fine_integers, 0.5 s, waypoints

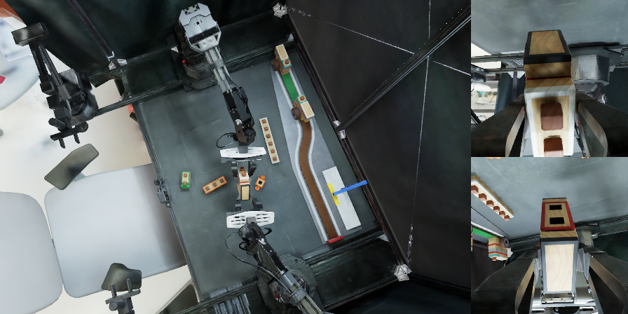R -35 -126 196, 12 66 -74, -96 28 9, 30. L -20 -67 181, -26 -70 -67, 96 -27 -8, 31. Camera -107 -197 1349, 8 18 -98, 93 -37 1
-3512,-12592,19598,-14770,20412,6754,3046,-2002,-6743,18121,19892,15637,-9635,3110

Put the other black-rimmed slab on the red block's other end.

-3253,-12406,19267,-14798,20421,6614,0,-2083,-6933,18552,19759,15547,-9786,0
